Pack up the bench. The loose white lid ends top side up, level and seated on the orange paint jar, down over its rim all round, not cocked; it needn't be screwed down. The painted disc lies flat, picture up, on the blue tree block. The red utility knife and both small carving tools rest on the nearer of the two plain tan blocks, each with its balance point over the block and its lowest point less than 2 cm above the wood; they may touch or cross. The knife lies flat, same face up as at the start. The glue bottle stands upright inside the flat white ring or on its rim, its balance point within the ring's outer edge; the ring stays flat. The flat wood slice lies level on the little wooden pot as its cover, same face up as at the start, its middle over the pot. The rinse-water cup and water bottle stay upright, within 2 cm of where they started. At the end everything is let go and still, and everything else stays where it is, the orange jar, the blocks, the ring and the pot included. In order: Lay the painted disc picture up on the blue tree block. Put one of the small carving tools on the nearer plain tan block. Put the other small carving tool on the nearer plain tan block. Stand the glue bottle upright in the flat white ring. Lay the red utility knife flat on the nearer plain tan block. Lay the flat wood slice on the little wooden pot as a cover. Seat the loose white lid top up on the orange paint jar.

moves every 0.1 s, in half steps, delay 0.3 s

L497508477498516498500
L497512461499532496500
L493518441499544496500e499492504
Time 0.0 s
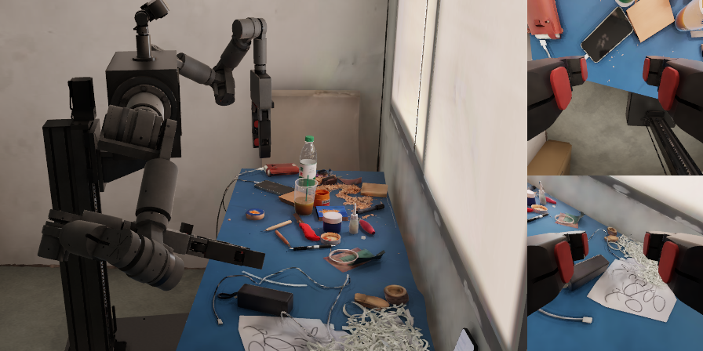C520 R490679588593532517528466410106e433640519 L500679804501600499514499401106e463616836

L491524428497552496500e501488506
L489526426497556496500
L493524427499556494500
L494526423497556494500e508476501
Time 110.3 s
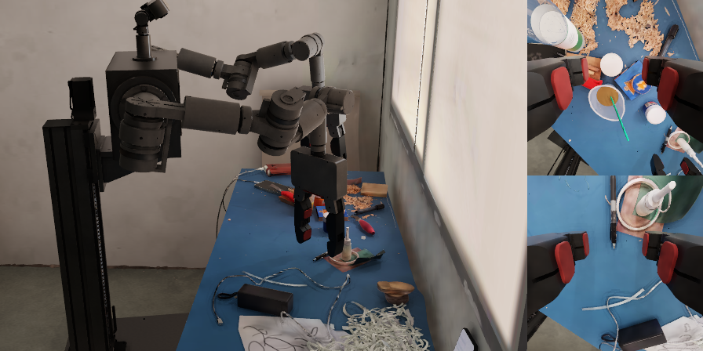C520 R541709666505600504567499426106e505607601 L556685771512599511575498434106e485599787

hold
R496510501500500500460
R492520503500498498460
R494524503500500498464
R498526500500500500468
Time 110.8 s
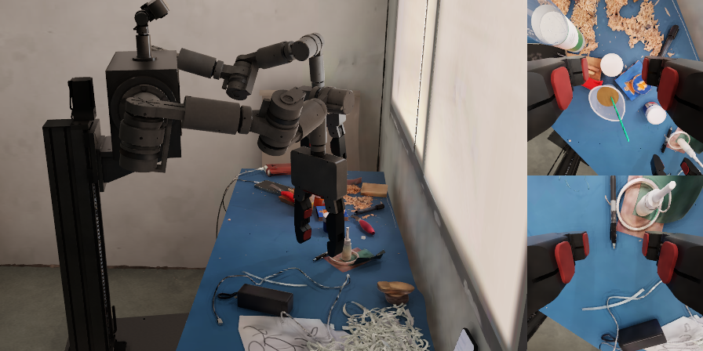C520 R541709666505600504567499426085e505608601 L556685772512599511575498434106e485599787

R500524500500500500510
R500524500
R500520500
R500518500500500500505
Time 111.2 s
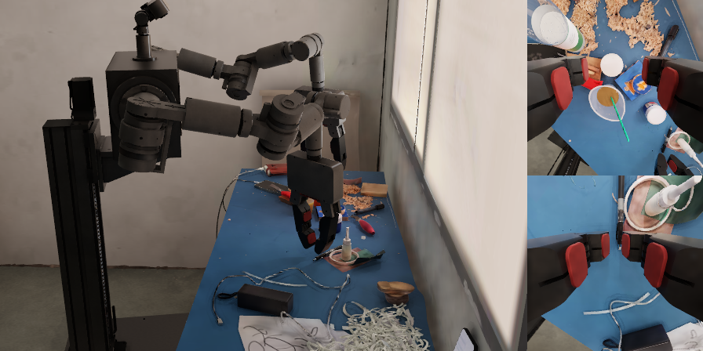C520 R539713668505600505568500427033e505610601 L556685772512599511575498434106e485599787

R500514500
R500510500
R500504500
R500502500500500500505
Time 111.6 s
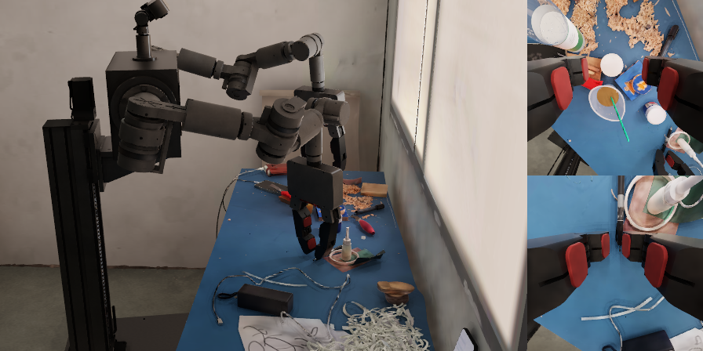C520 R539717668505600505568500427033e505612601 L556685772512599511575498434106e485599787

hold
hold
hold
hold
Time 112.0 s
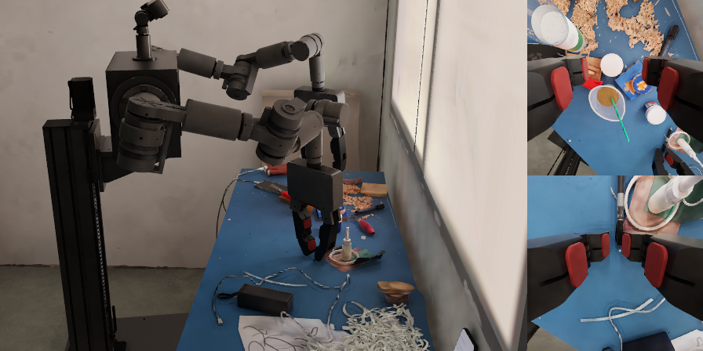C520 R539718668505600505568500427033e505613601 L556685772512599511575498434106e485599787

hold
hold
R500502500
R500504500500500502506
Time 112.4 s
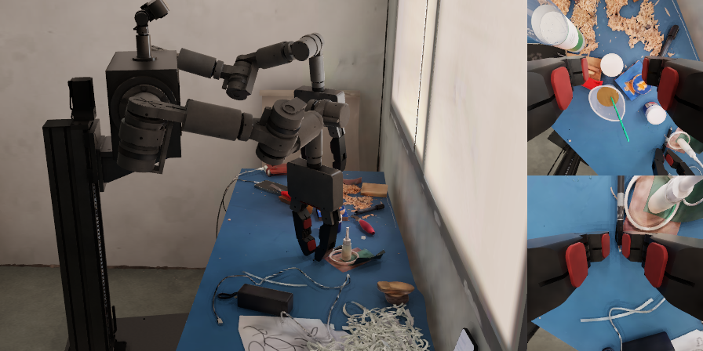C520 R539718668505600505568500427033e505613601 L556685772512599511575498434106e485599787

R500504500
hold
R500502500
R500504500
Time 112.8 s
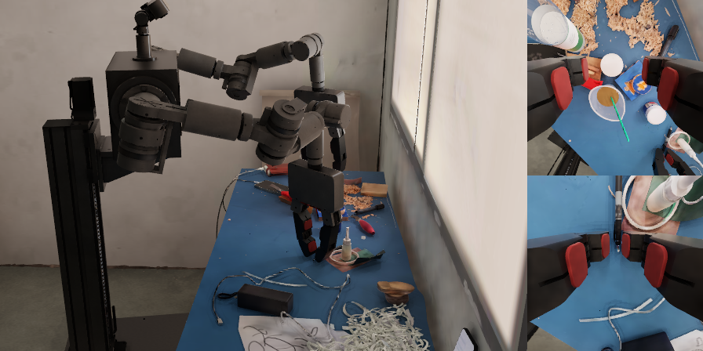C520 R539719667505600504567500426030e504613601 L556685772512599511575498434106e485599787

R500506500
R500504500
R500504500
R500504500500500500505
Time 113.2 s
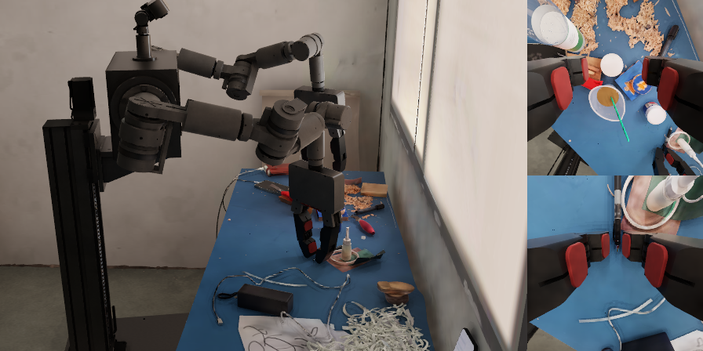C520 R539720667505600504567500426032e504613601 L556685772512599511575498434106e485599787

R500504500
R502504500
R500504500
R500504500
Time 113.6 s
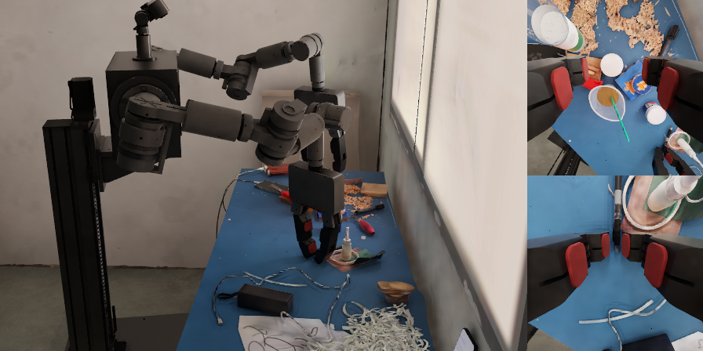C520 R539720667505600504567500426030e504614601 L556685772512599511575498434106e485599787

R500506500
R500500500
R500500500
R500502500
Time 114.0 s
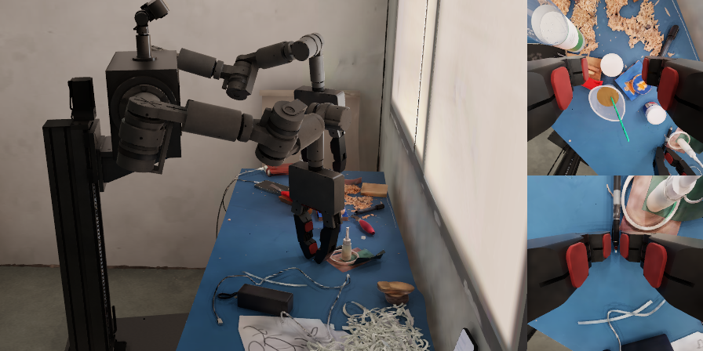C520 R540721667505600504567500426028e504614601 L556685772512599511575498434106e485599787

R500498500
R498498500
R498496498
hold
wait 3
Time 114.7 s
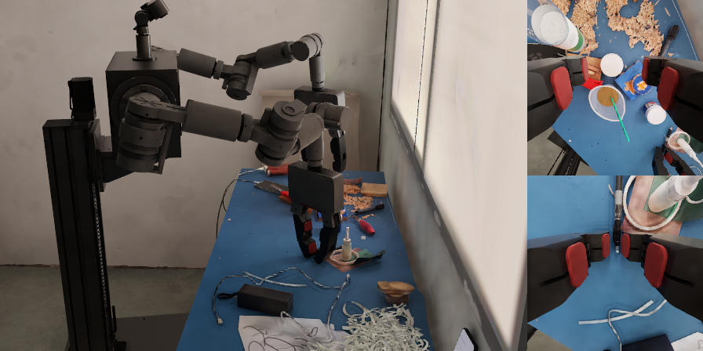C520 R539720667505600504568500427032e504614601 L556685772512599511575498434106e485599787

hold
hold
hold
R500500500500500500505
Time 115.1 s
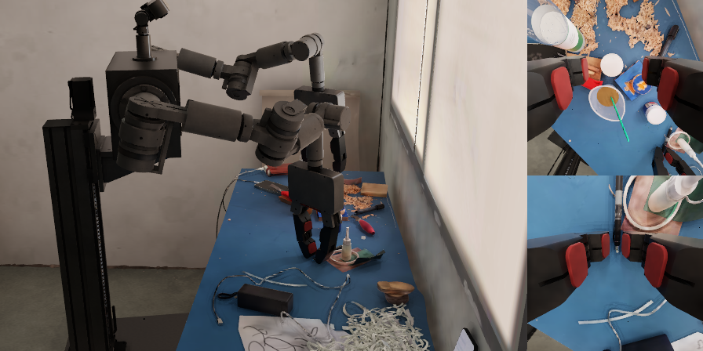C520 R539720667505600504568500427032e504614601 L556685772512599511575498434106e485599787

hold
hold
hold
R500500500500500500506
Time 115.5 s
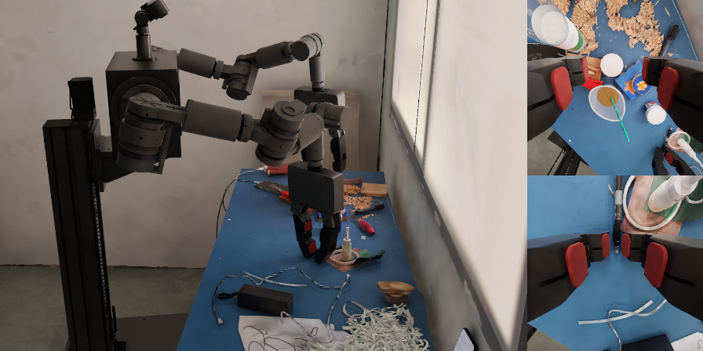C520 R539720667505600504568500427032e504614601 L556685772512599511575498434106e485599787

hold
hold
hold
R500500500500500500505
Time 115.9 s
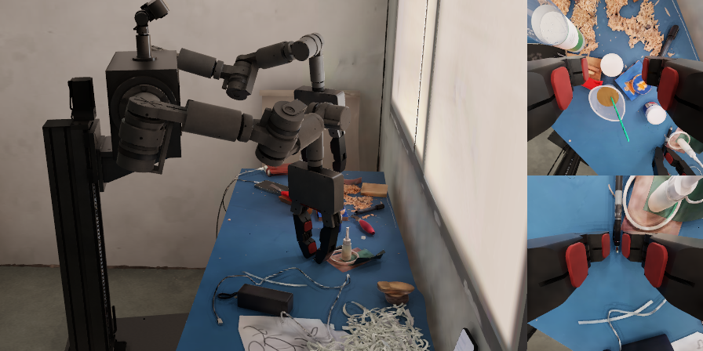C520 R539720667505600504568500427030e504614601 L556685772512599511575498434106e485599787

R500500500
hold
R500500500500500500505
hold
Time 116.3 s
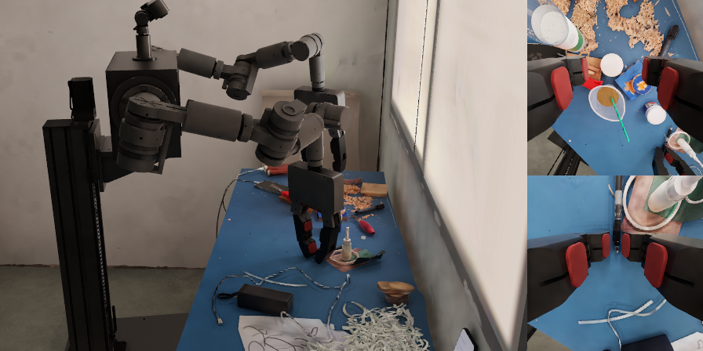C520 R539720667505600504568500427027e504614601 L556685772512599511575498434106e485599787

hold
hold
R500500500500500500505
R500500500
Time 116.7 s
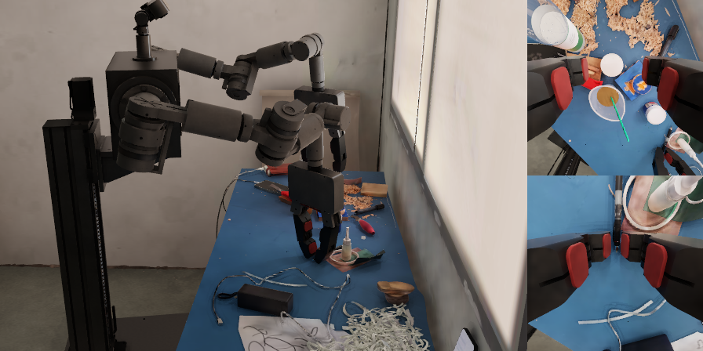C520 R539720667505600504568500427027e504614601 L556685772512599511575498434106e485599787

hold
hold
R500500500500500500505
hold
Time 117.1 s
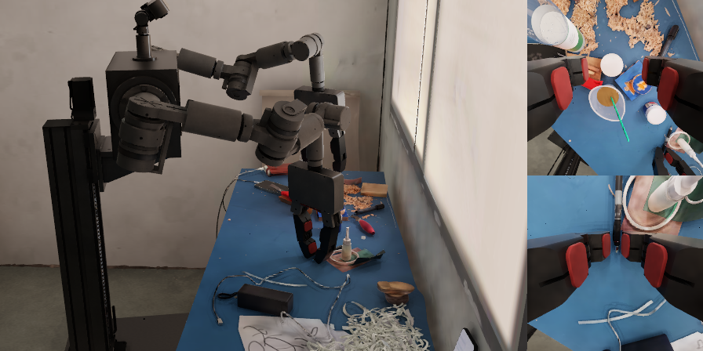C520 R539720667505600504568500427027e504614601 L556685772512599511575498434106e485599787

hold
hold
R500500500500500500505
hold
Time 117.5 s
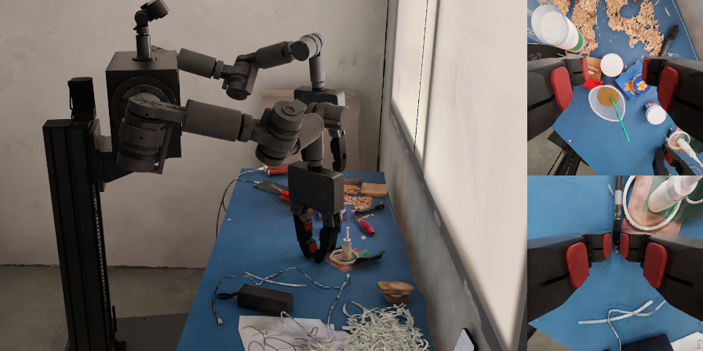C520 R539720667505600504568500427026e504614601 L556685772512599511575498434106e485599787

hold
hold
hold
hold
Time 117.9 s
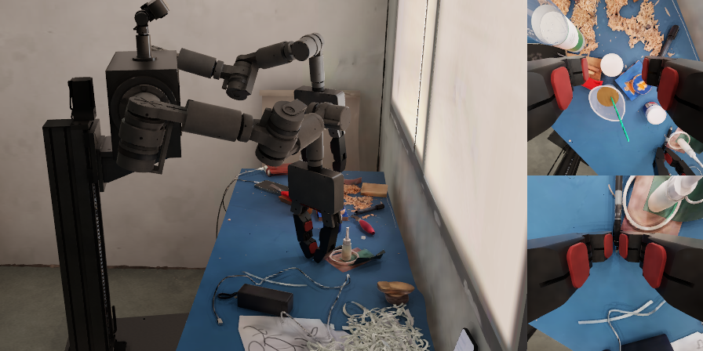C520 R539720667505600504568500427026e504614601 L556685772512599511575498434106e485599787

hold
hold
hold
hold
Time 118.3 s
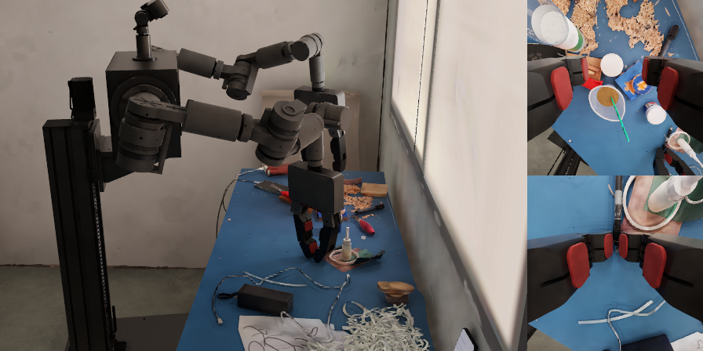C520 R539720667505600504568500427027e504614601 L556685772512599511575498434106e485599787

hold
hold
hold
hold
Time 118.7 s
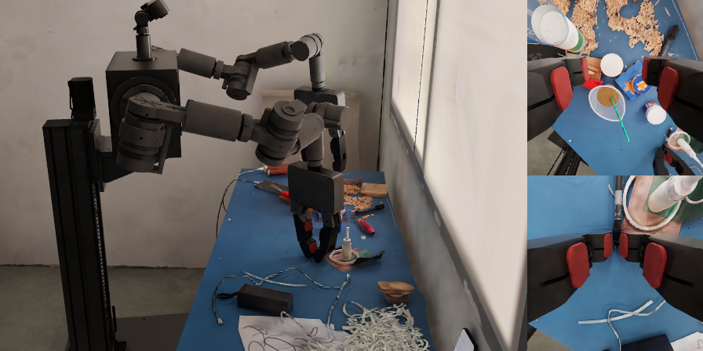C520 R539720667505600504568500427026e504614601 L556685772512599511575498434106e485599787

hold
hold
hold
hold
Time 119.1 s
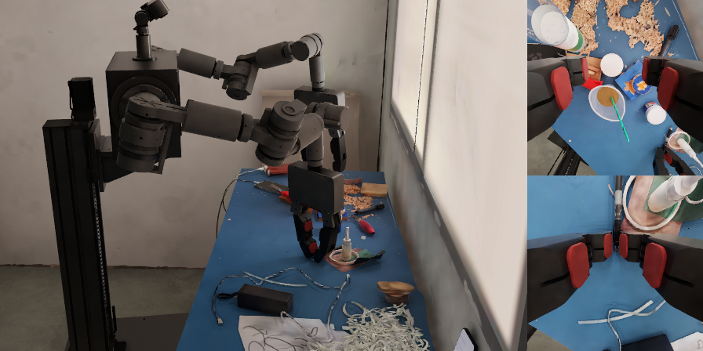C520 R539720667505600504568500427026e504614601 L556685772512599511575498434106e485599787

hold
hold
hold
hold
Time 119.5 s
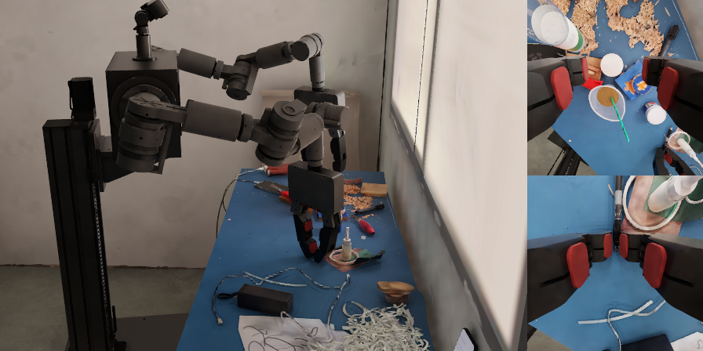C520 R539720667505600504568500427026e504614601 L556685772512599511575498434106e485599787

hold
R500502500500500500505
hold
hold
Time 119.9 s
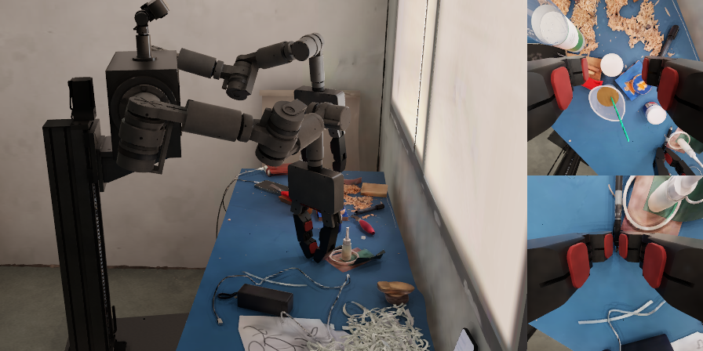C520 R539720667505600504568500427027e504614601 L556685772512599511575498434106e485599787

hold
hold
hold
hold
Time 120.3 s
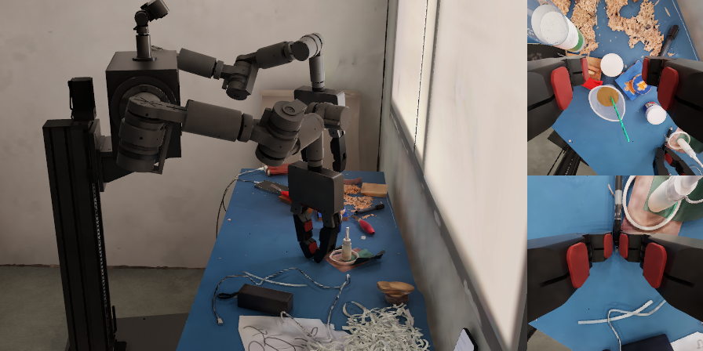C520 R539720667505600504568500427027e504614601 L556685772512599511575498434106e485599787

R504498501500500500494
R508496503
R506496503500500500509
hold
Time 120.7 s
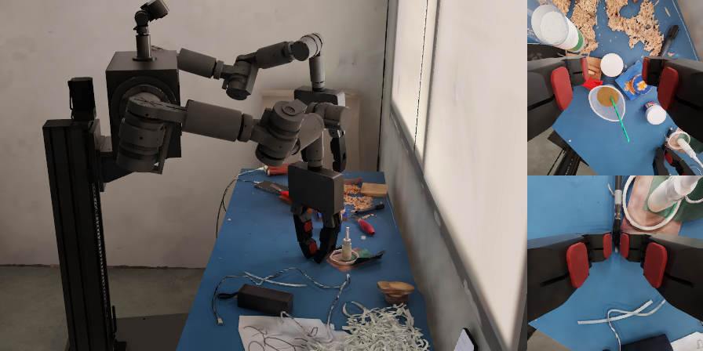C520 R539720667505600504568499427019e504614601 L556685772512599511575498434106e485599787

hold
hold
hold
hold
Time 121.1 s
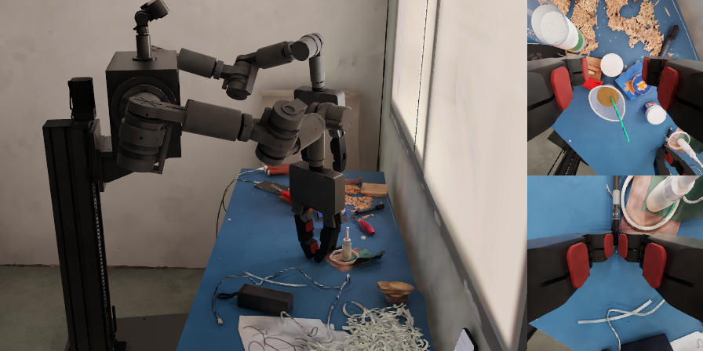C520 R540720667504600504568500426023e504613601 L556685772512599511575498434106e485599787

R500500500500500500505
hold
hold
hold
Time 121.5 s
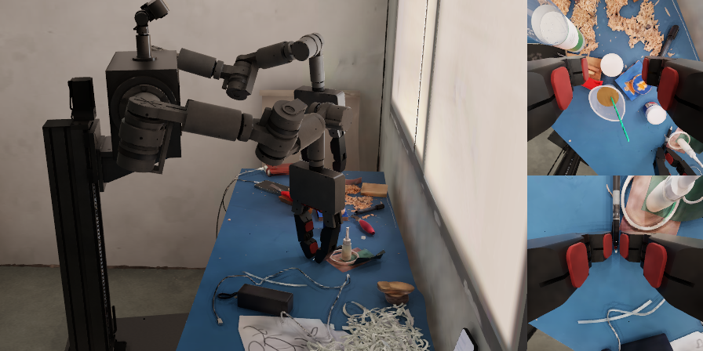C520 R540720667504600504568500426027e504613601 L556685772512599511575498434106e485599787

R500500500500500500509
hold
hold
R500500500500500500507
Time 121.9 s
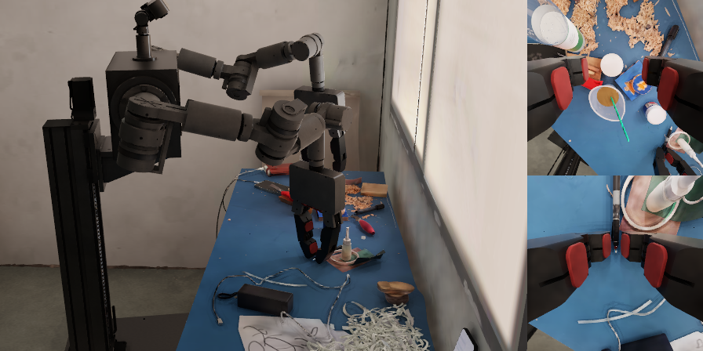C520 R540720667504600504568500426029e504613601 L556685772512599511575498434106e485599787

hold
hold
hold
hold
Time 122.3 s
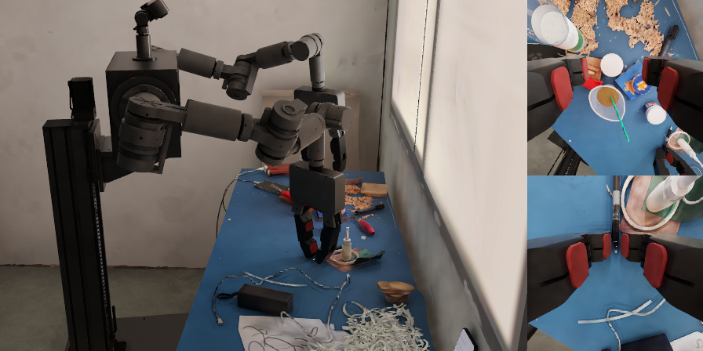C520 R540720667504600504568500426027e504613601 L556685772512599511575498434106e485599787

hold
hold
hold
hold
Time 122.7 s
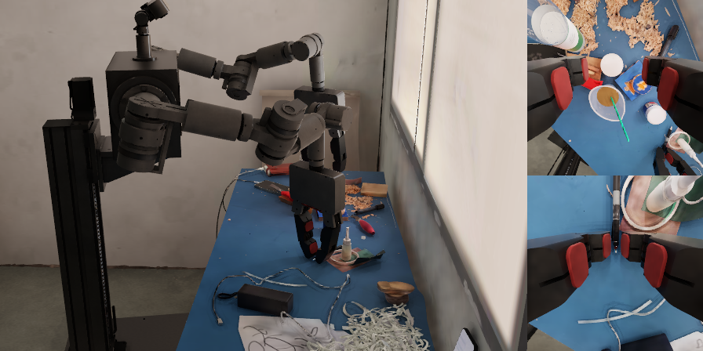C520 R540720667504600504568500426028e504613601 L556685772512599511575498434106e485599787

hold
hold
hold
R500500500500500500509
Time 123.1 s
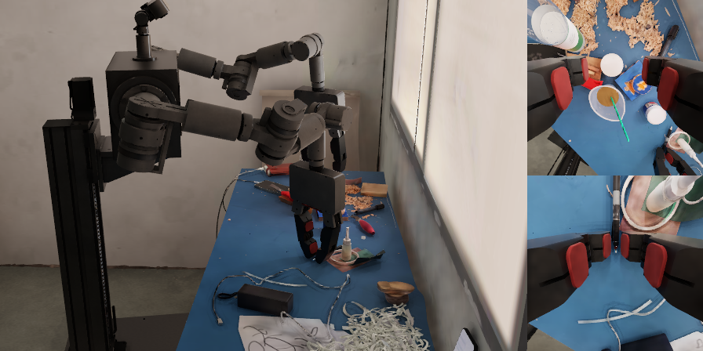C520 R540720667504600504568500426025e504613601 L556685772512599511575498434106e485599787

hold
hold
R500500500500500500505
hold
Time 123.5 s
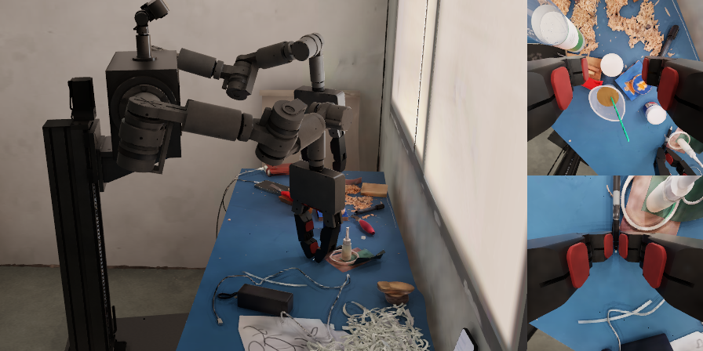C520 R540720667504600504568500426022e504613601 L556685772512599511575498434106e485599787

hold
hold
R500500500500500500508
hold
